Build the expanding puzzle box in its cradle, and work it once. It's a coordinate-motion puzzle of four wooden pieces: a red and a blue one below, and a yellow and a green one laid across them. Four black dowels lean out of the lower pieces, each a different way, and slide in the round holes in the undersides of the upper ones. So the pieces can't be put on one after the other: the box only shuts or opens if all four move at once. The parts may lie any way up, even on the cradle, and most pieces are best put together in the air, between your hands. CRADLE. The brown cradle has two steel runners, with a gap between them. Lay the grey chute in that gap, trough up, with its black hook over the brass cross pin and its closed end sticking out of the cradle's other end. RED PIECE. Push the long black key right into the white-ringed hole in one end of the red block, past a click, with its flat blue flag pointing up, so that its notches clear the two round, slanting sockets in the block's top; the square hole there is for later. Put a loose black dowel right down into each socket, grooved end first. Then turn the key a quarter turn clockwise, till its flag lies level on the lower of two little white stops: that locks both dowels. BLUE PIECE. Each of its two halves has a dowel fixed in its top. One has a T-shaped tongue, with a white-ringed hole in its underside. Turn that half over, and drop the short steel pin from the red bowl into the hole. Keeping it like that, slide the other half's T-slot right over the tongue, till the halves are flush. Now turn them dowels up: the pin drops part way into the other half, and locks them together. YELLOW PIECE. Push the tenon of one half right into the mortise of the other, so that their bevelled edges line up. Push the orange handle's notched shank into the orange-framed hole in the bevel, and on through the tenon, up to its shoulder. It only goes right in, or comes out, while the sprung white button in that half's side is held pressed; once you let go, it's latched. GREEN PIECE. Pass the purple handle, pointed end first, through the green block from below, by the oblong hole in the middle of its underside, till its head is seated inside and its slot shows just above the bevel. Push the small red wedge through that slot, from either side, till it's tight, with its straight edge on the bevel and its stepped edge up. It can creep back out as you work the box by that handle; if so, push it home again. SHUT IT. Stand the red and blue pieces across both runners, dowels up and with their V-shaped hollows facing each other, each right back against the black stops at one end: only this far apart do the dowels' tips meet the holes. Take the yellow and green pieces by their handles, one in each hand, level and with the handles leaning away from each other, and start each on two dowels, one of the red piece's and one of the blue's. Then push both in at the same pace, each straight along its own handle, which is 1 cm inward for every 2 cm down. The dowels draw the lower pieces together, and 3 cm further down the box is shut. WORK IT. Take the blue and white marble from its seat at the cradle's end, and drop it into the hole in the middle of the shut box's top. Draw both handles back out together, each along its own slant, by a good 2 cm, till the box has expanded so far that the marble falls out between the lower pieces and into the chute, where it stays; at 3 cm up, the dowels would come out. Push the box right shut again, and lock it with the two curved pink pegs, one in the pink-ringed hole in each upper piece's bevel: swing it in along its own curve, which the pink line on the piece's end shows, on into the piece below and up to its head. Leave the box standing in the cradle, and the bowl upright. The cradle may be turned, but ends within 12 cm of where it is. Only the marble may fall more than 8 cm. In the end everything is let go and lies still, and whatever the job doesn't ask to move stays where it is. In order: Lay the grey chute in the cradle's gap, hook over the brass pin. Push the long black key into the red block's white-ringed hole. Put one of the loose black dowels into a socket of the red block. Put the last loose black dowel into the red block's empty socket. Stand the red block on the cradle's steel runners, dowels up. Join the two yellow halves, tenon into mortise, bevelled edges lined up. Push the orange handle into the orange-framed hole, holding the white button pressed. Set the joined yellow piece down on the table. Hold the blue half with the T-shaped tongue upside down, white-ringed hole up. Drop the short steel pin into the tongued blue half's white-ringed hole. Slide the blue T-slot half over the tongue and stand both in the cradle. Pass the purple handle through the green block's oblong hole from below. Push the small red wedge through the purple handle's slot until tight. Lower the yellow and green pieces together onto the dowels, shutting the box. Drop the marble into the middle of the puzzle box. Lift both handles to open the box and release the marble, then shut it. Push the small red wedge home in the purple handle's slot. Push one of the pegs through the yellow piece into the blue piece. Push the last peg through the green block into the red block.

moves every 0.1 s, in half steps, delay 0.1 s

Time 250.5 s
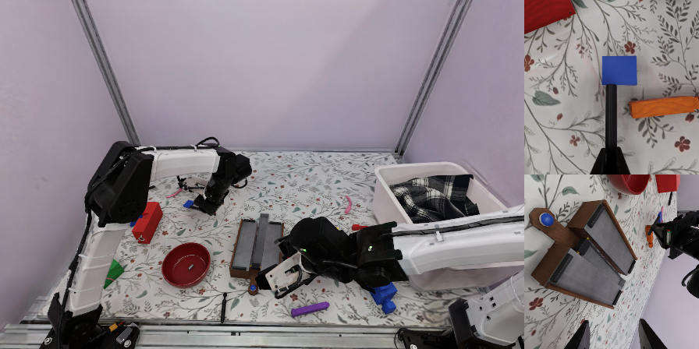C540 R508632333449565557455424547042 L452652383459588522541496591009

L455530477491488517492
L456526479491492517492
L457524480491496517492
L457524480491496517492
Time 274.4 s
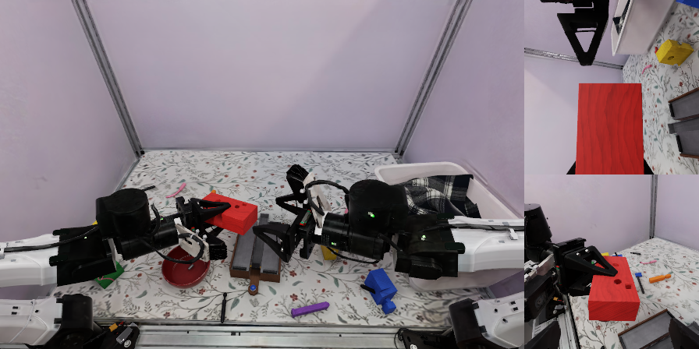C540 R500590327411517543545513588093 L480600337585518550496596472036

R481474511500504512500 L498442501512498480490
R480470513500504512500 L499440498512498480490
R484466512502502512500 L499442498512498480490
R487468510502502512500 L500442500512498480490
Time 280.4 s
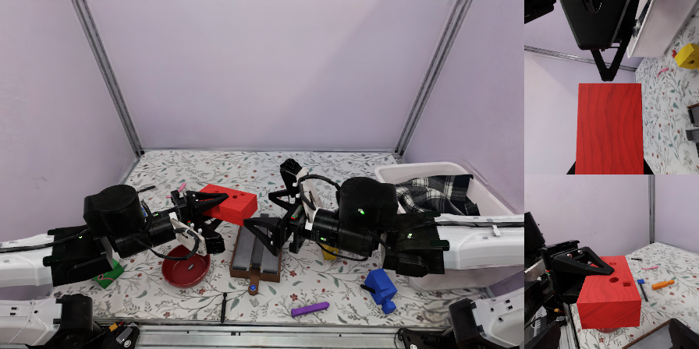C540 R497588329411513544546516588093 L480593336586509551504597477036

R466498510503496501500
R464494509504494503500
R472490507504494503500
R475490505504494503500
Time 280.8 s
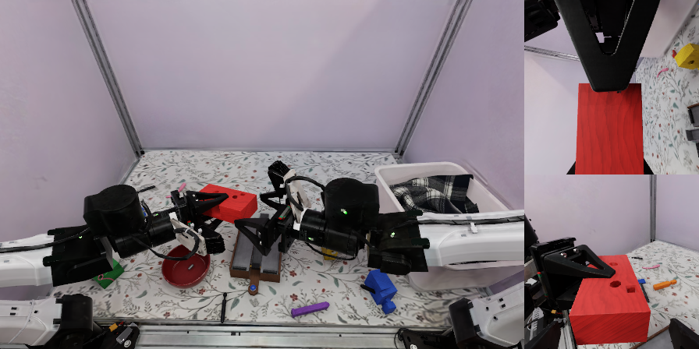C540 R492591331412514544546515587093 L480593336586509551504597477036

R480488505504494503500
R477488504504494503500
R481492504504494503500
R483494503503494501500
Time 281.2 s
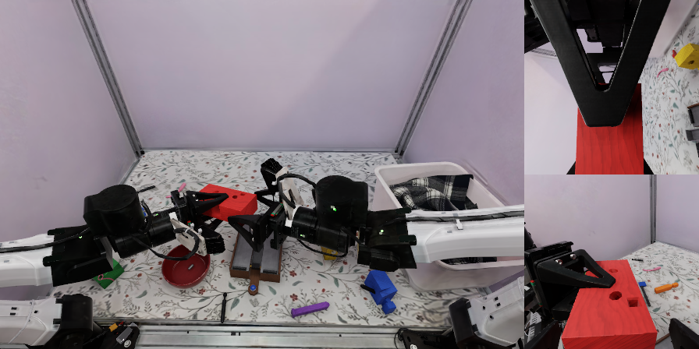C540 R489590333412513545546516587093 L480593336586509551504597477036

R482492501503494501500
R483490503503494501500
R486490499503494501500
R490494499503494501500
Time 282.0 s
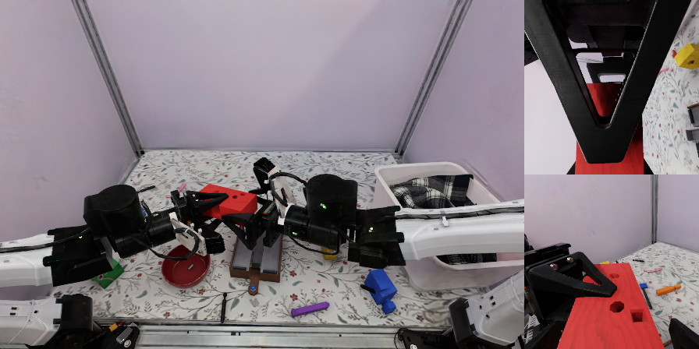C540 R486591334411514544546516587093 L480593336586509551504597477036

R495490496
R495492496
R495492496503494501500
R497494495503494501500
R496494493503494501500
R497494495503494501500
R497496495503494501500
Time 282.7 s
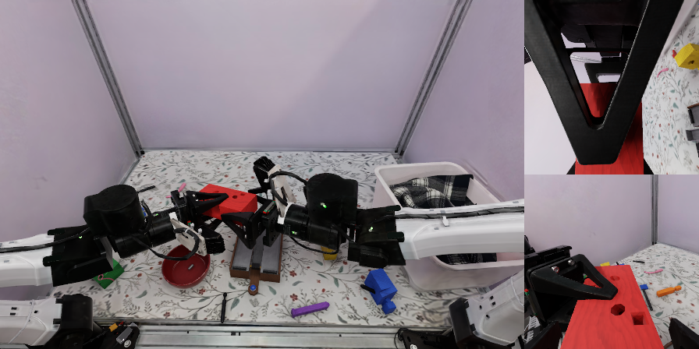C540 R486590334411513544546516587093 L480593336586509551504597477036

R497496495502494499500
R497496495
R497498495
R497498495
R497498495
R498498497
R497498495
R498498497
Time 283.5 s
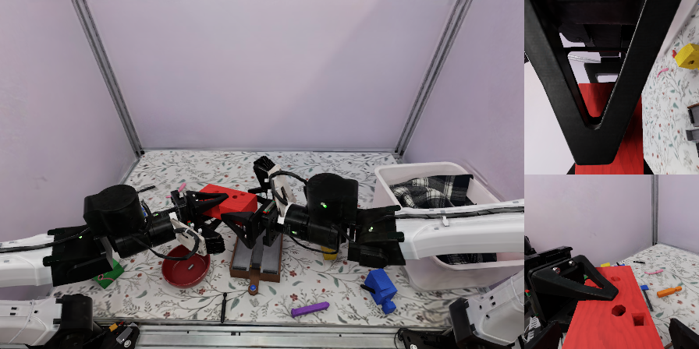C540 R486590334411512544546516588093 L480593336586509551504597477036

R498498497
hold
hold
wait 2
R499500498502498499460
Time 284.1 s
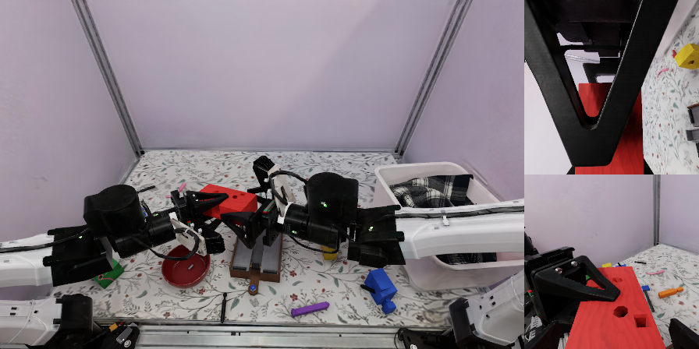C540 R486590334411512543545516588093 L480593336586509551504597477036

R500502500502500499460
R500502500502500499460
R499502498502500499460
R499502498502500499460
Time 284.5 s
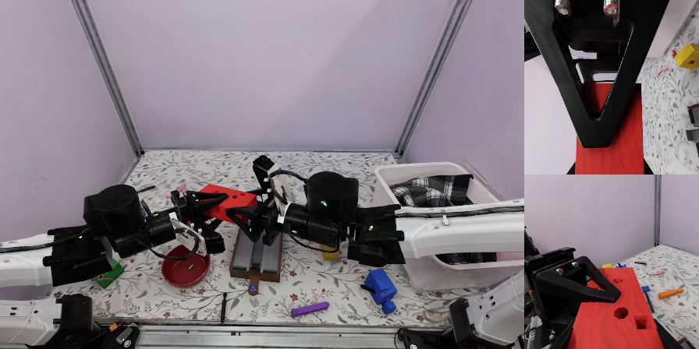C540 R486589334410512543544515588060 L480593336586509551504597477036

R499502498502500499460
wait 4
L500500500500500500515
L500500500499500498515
L500500500500500500515
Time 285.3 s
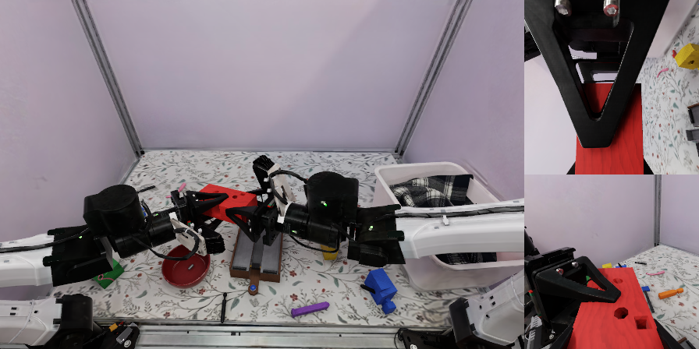C540 R486590334410512543544515588060 L480593336586508551504597477042

R502496499 L500506500
R502496499 L500506500
R502496499 L500506500
R502496499 L500506500
R502496499 L500506500
R503496501 L500506500
R503496501 L500506500
R502496499 L500506500
R502496499 L500506500
R502496499 L500506500
R502496499 L500506500
R502496499 L500506500
R502496499 L500506500
R502496499 L500506500
R502496499 L500506500
R502496499 L500506500
R502496499 L500506500
R502496499 L500506500
R502496499 L500506500
R502496499 L500506500
R502496499 L500506500
R502496499 L500506500
R502496499 L500506500
R502496499 L500504500
R502496499 L500504500
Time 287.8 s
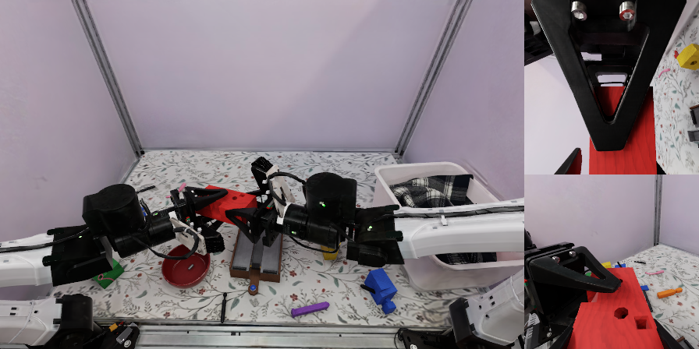C540 R485590334410513543544513589060 L480592336586508551505597477050

R503496501 L500504500
R503496501 L500504500
R502496499 L500504500
L500504500
R502496499 L495504496
L490504494
R502496499 L475504484
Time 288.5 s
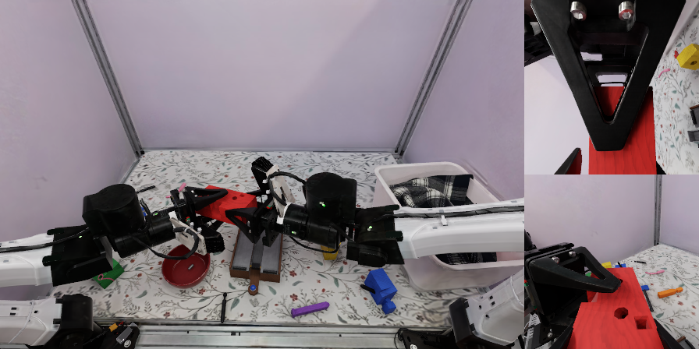C540 R485590334410513543544514589060 L480592336586508551505597477050

L462504478
L448496469
L441490464
R504502503 L442486475494498506500
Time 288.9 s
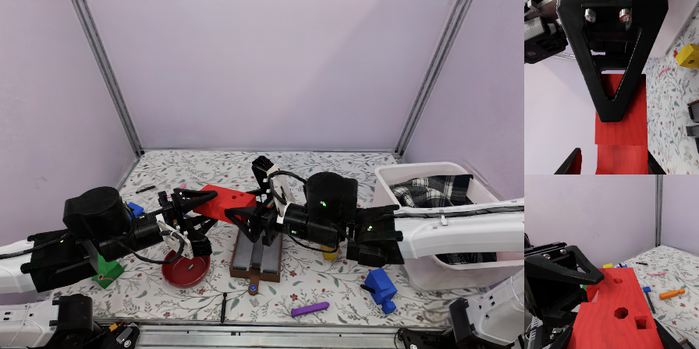C540 R485590333410512542543515589060 L476591334586507551505597478050

R504508503 L447484486491496509500
R509508511501504493490 L455488509484496513500
R512504518500506496490 L458488528478496519500
R524492539501510497490 L464524546467498527500
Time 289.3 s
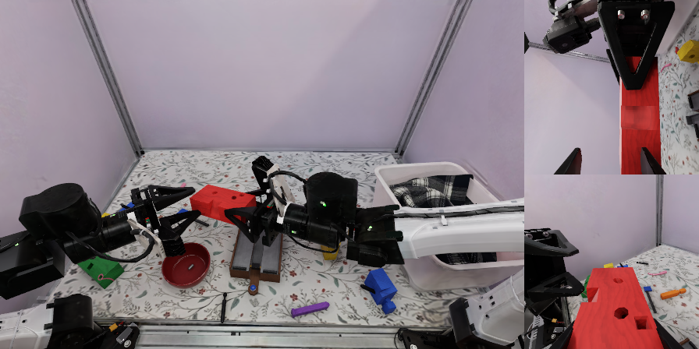C540 R485590333410512542543516589060 L465585332584508553505597478050

R534480557502516499490 L467556548459504534500
R533476550503514501490 L482562529463508528500
R537464555504516503490 L484568520465512527500
R540454560505518504490 L484558513467514523500
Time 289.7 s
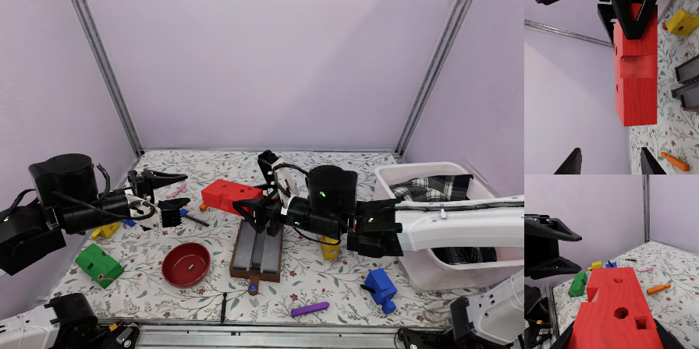C540 R488592340413515547549515586060 L459588342578524557497594465050

R544450571505520504490 L477546524470510524500
R549444583506522506490 L476548534470508524500
R548436581506522506490 L478554531468510525500
R545432576507520508490 L476554527468510525500
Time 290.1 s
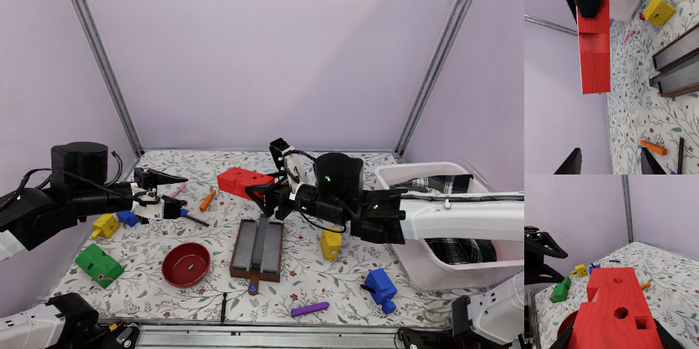C540 R496591352419517556558515580060 L454597350575542551486586450050

R540430567507518508490 L472554532466508526500
R538434559507516508490 L468554534466508526500
R530440545507512508490 L472548525469508522500
R521446534507510508490 L471550526467508523500
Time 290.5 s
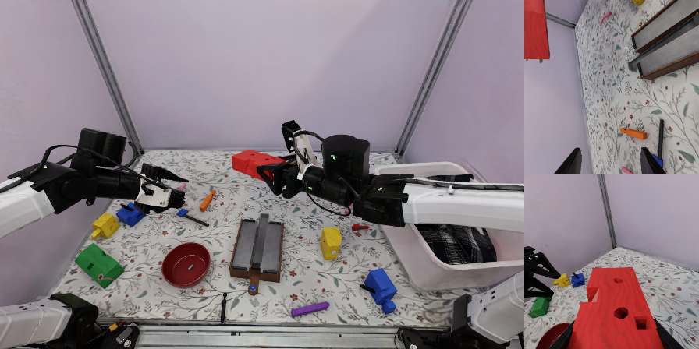C540 R501587362424517563565515574060 L450605358568558544477575438050

R516450525506508506490 L471552526465508524500
R510452517507506505490 L472546525468506520500
R508454514507504505490 L469552526464504522500
R506458510507502505490 L466554526464504525500
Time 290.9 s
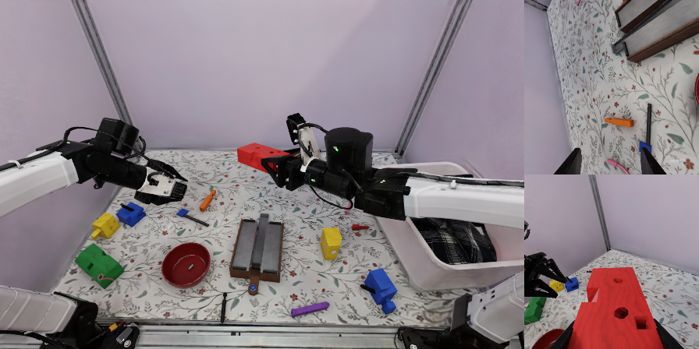C540 R504585366427516566568515571060 L445613367560572534468561427050

R504462507506502506490 L468546525467504523500
R503462505507502505490 L461554529466502526500
R502460503507502505490 L457558526463500528500
R502460503507502505490 L460548522466500526500
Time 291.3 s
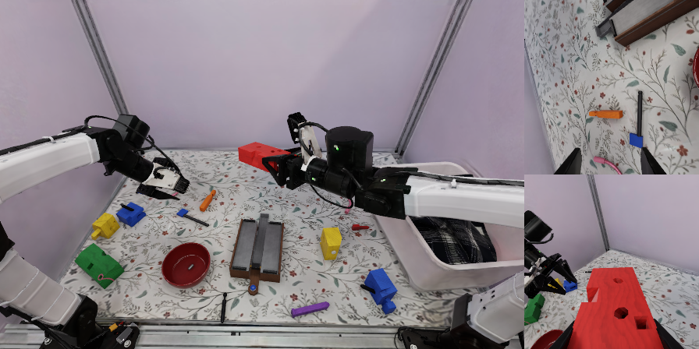C540 R504585367428517567569515571060 L441620375552582524463547420050

R502460503507502505490 L457552526463500528500
R502460503508502507490 L454556524459500530500
R502460503508502507490 L458546519463500528500
R502462503506502506490 L454556516459500530500
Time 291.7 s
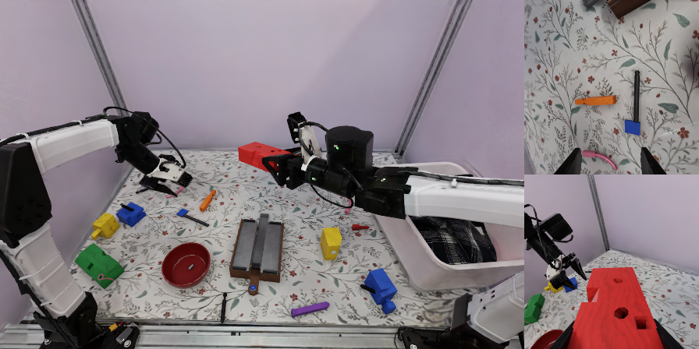C540 R504585367428517567569515571060 L436626384544589515460534415050

R502464503506502506490 L454556508457500529500
R502464503506502506490 L459544505460500527500
R502468503506502506490 L462548498463498523500
R502472503506502506490 L468544484464500522500
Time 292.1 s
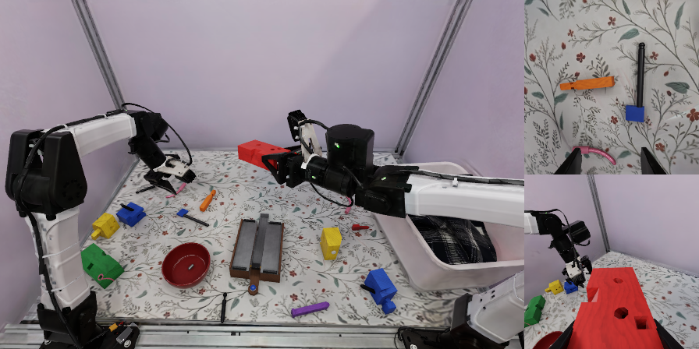C540 R504584367427516567569515571060 L432634393533594504458518411050

R502472503506502506490 L471536482467500519500
R504472503505502504490 L476530481472500516500
R502472503506502506490 L482526476475500512500
R502472503506502506490 L486522471476502511500
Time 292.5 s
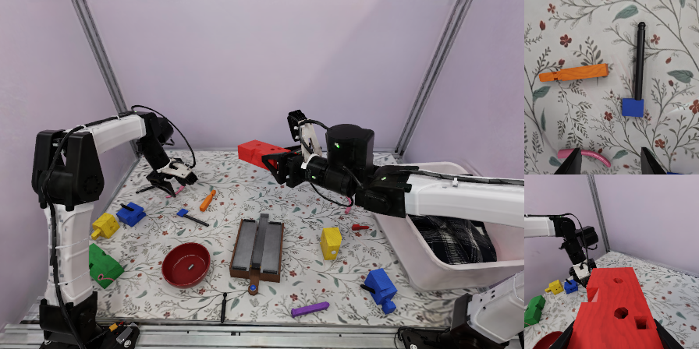C540 R504584367427516567569515571060 L428641397525597495458506409050

R504472503506502506490 L491518471480502509500
R504472503506502506490 L493518474480502509500
R502472503505502504490 L493518472482502508500
R504472503506502506490 L496518472482502505500
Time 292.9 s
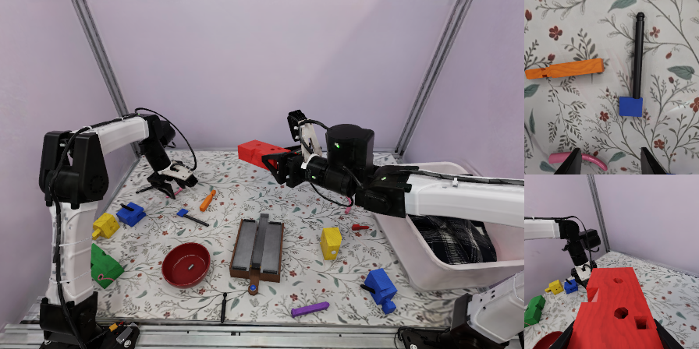C540 R504584367427516567569515571060 L427644397522597492458502409050

R504472503506502506490 L499518469482502505500
R504472503506502506490 L500514468484502504500
R502472503506502506490 L500512468484502504500
R502472503505502504490 L499512469484502504500
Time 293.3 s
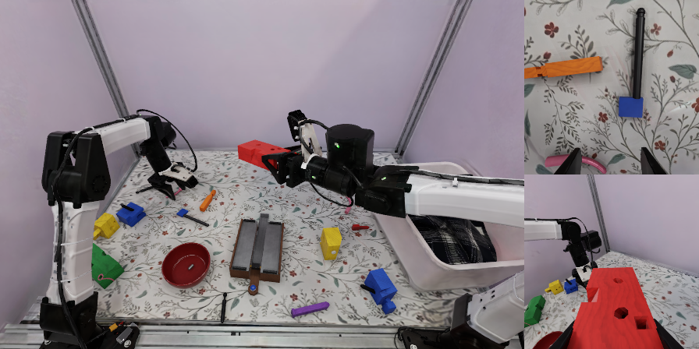C540 R504584367427516567569515571060 L427646397522597491458501409050

R502472503505502504490 L497512470484502504500
R502472503505502504490 L497512470484500504500
R504476503505502504490 L499512469484502504500
R504478503505502504490 L499510469484502504500
R504482503 L499510469484502504500
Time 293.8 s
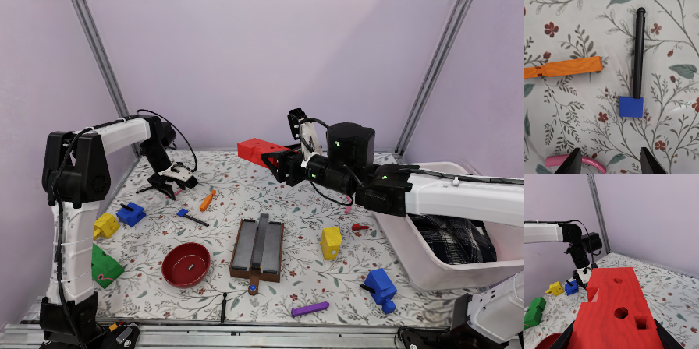C540 R504583367427515567569515571060 L427646397522597491458501409050

R504482503 L497510470484500504500
R504482503 L499510469484500504500
R504482503 L499510469484500504500
R504482503 L499510469484502504500
R504482503 L497510470484500504500
R504482503 L497510470484500504500
R503482501 L499510469484500504500
R501486502 L499510469484502504500
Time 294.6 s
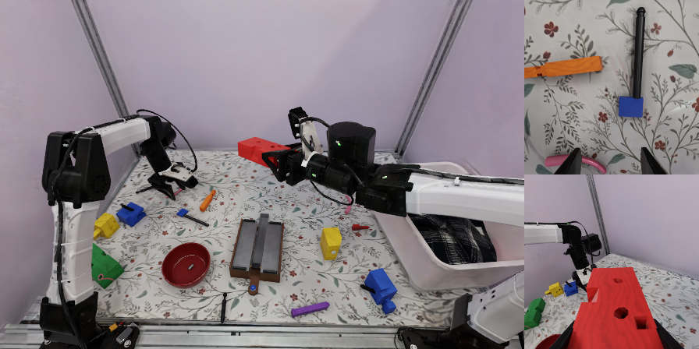C540 R504582367428514568569515571060 L427646397521597491458501409050

R500492500 L499510469484502504500
L497510470484500504500
L497510470484500504500
L499510469484500504500
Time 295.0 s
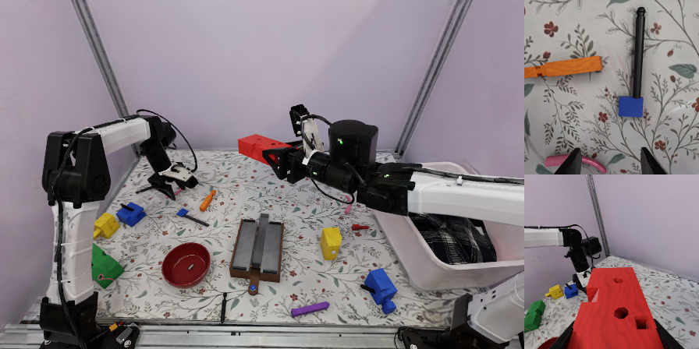C540 R505580367428513568569515571060 L427646397521597491458501409050

L499510469486502503500
L499510469486502503500
L499510469484500504500
L498510467484500504500
L498510467484500504500
L498510467484500504500
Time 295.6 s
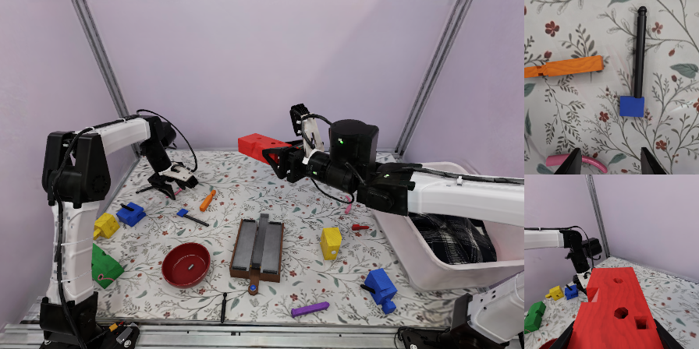C540 R505580367428512568569515571060 L427646397521597491458501409050

R500504500 L498510467484502504500
R500504500 L498510467484500504500
R500504500 L498510467484500504500
R500504500 L498510467483500503500
R500504500 L498510467483500503500
R500504500 L498510467483500503500
R500504500 L498510467483500503500
R500504500 L499510469483500503500
R500504500 L498508471486500503500
R500504500 L500506479489500501500
L501502486494500501500
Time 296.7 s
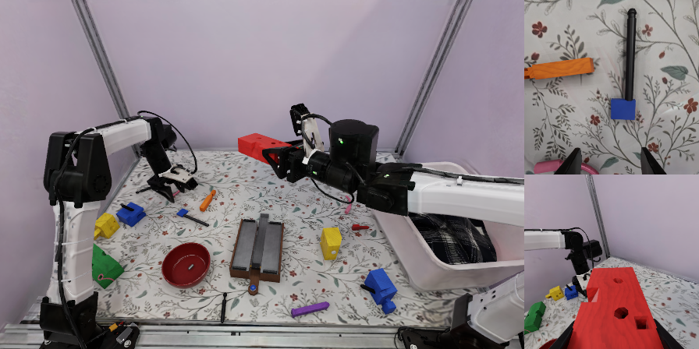C540 R505580367428512568569515571060 L427647395521597487458497409050

L501502486
L502502487
L502502487
L500500488
L500500488
L500500488
L500500488
L500500488
L501500490
L502500492
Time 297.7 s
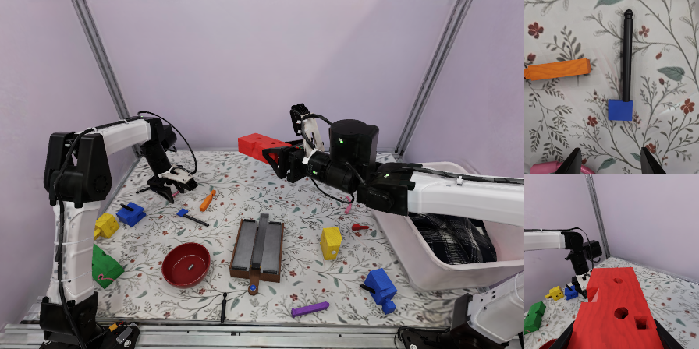C540 R505580367428512568569515571060 L426647395520597486458496409050

L502500495
L503500496
L503500496
L503500496
L503500496
hold
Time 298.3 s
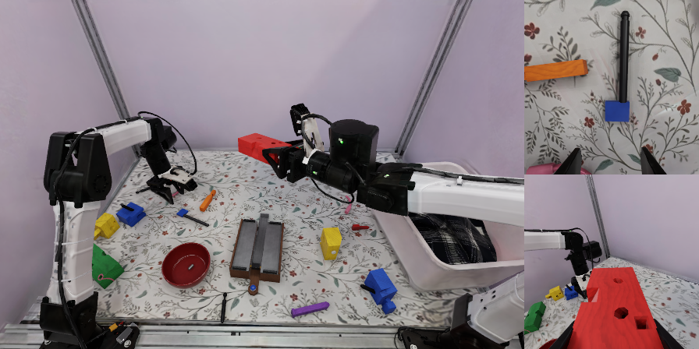C540 R505580367428512568569515571060 L426647394520597485458494409050

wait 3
L499502498
L496506497
L497518495
L498526497
L503532501507500496500
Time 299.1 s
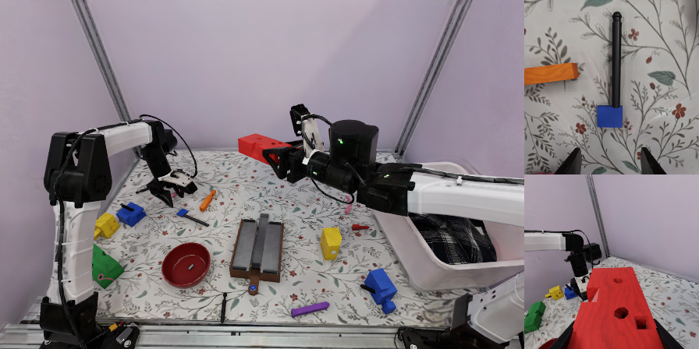C540 R505580367428512568569515571060 L426649392520596482458491409050

L508530509510502497500
L511520515513502495500
L513512520515502494500
L512512518513502495500
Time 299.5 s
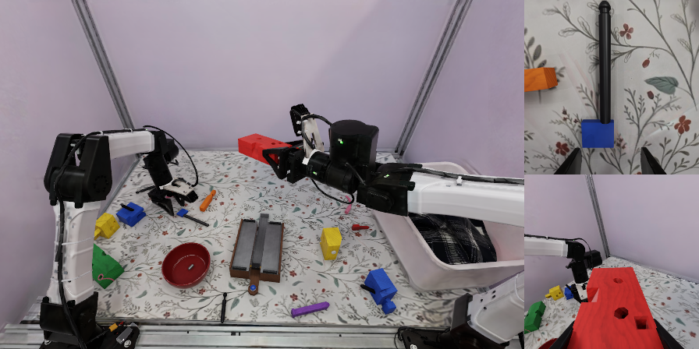C540 R505580367428512568569515571060 L426656389519596479458489410050

L512506518513500495500
L513504520511500496500
L512504518511500496500
L512508514510500497500
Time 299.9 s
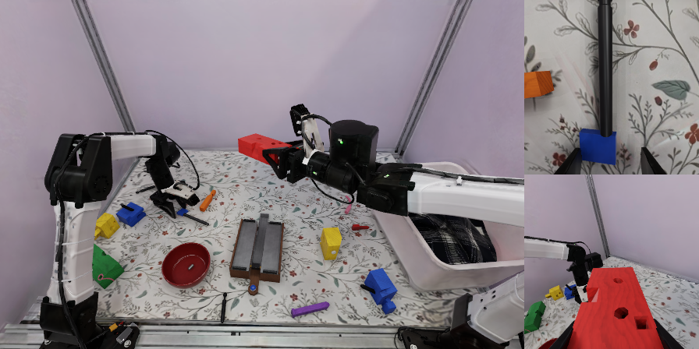C540 R505580367428512568569515571060 L427659389519596481458490410050

L510508513509500495500
L511504515509500495500
L507500517509500495500
L507500517509500495500
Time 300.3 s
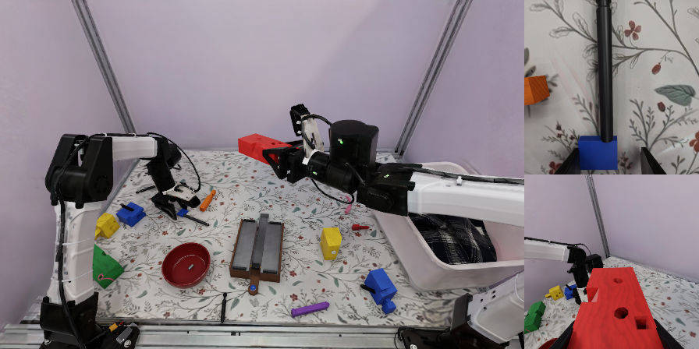C540 R505580367428512568569515571060 L427661388519596481458490410050

L507500517509500495500
L507500517509500495500
L507500517509500495500
L509500516507500496500
L508498514507500496500
L508498514507500496500
L508500514507500496500
L508498514507500496500
L508498514507500496500
L508498514507500496500
L507500517507500496500
L509500516507500496500
L508498514507500496500
L505498509
L505498504
L505498504
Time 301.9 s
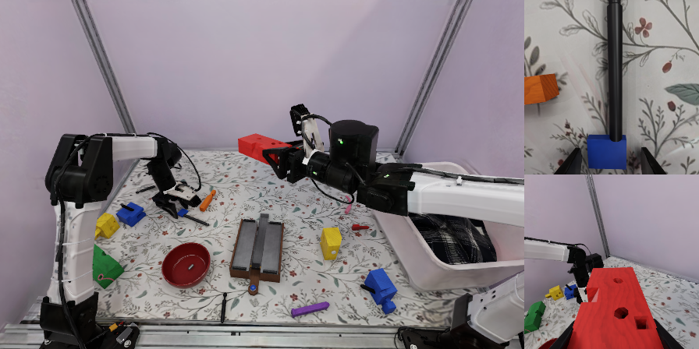C540 R505580367428512568569515571060 L428661390520597483458493410050

L505498504
L504498503
L504498503
L504498503502500499460
L504498503502500499460
L502498499500500500465
L502496499500500500472
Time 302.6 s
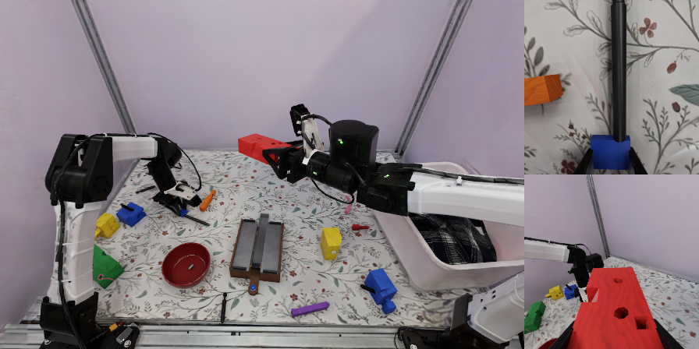C540 R505580367428512568569515571060 L428661391521597484457494410029

L502496499500500500472
L502496499500500500472
hold
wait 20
R495502496498498501490 L498492501
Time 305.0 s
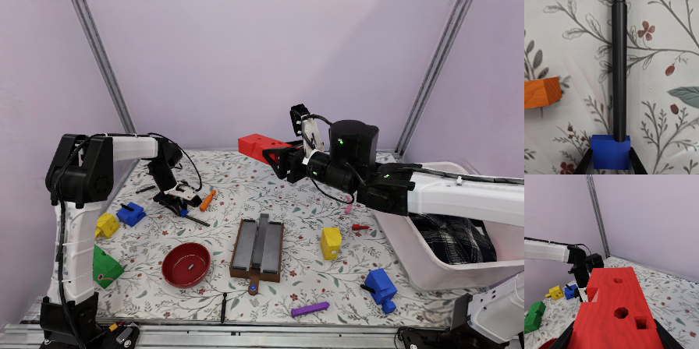C540 R505580367428512568569515571060 L429661390520597484457494410029

R493504492495496503490 L498486501
R489508488487496505490 L495468503
R486512483480494509490 L494452506502498499490
R480520477470492512490 L495430507506498494490
R478526473460490515490 L500414509513498490490
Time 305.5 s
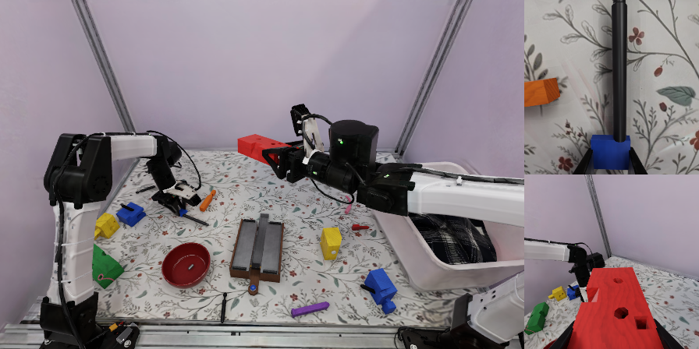C540 R505580367427512567569518571060 L428659389520596482457492410029

R473534467452488517490 L505404504519498485490
R467538461448486518490 L508402502524496477490
R463538459446486519490 L511408499530496472490
R461540455444486520490 L516420491532496466490
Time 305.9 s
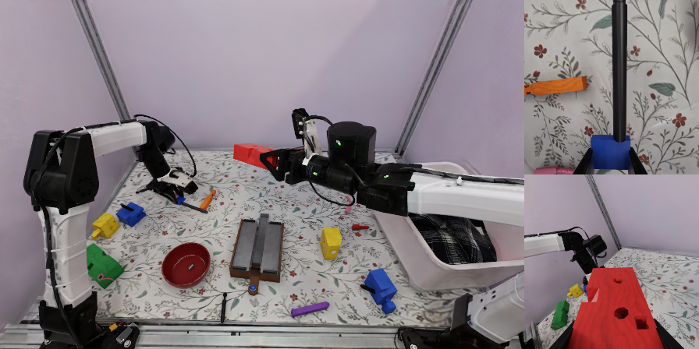C540 R503583364423517562563538568060 L430643389527596493458505409029

R462540457444486520490 L519430494536496462490
R463538459446486519490 L525430504541496459490
R468534463451488516490 L528428509545496457490
R470534466457488513490 L528424514547496458490
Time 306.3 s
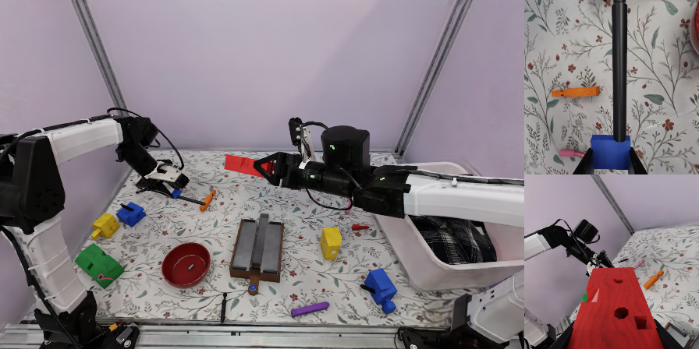C540 R499587360418521553554559560060 L431631384541591507463524410029

R474530471465490508490 L531422515547494458490
R479528475471492505490 L529420516545494457490
R484524479480494502490 L534426515540496461490
R486522483486496499490 L535436517535498464490
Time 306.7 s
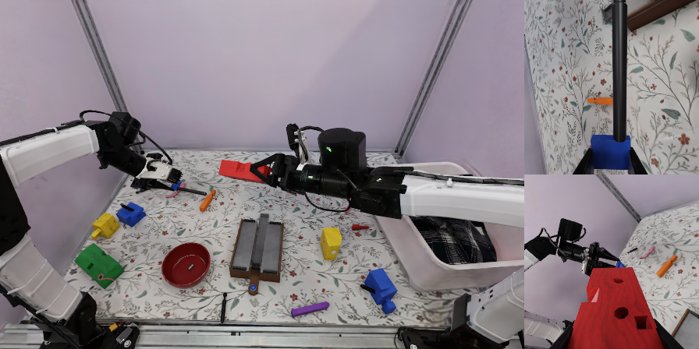C540 R497588358415522548548570553060 L435619380556579525471547417029

R488522486489496497490 L531454519527498474490
R489522488491496496490 L532468516521500479490
R489522488493496495490 L530476517515500485490
R490522490493496495490 L532480512513500486490
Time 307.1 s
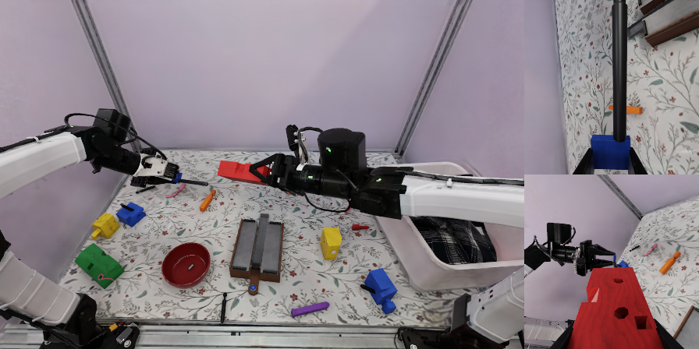C540 R496588357414522547547572552060 L437613380563570534478558422029

R490522490493498495490 L527482512510500490490
R490522490493498495490 L523486512509500491490
R491522491493498495490 L523488512508500493490
R490522490493498495490 L523492512508500493490
